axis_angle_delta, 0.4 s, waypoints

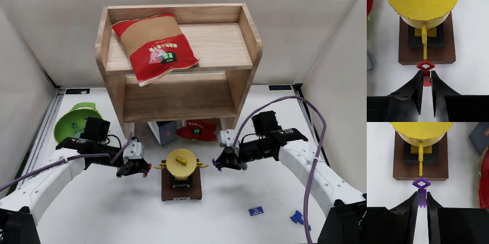R 306 -116 149, 0 87 -50, 100 3 5, 11. L 295 116 142, 2 -90 -44, -100 -2 0, 11. Camera 0 11 831, 56 -2 -83, -1 -100 2

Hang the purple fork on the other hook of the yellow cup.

right position: -0.4 0.8 -0.7; rotation: 0.70 0.60 0.39 3.9; gripper: 0.0
left position: 0.0 0.0 0.0; rotation: 0.56 0.45 0.69 0.5; gripper: 0.0
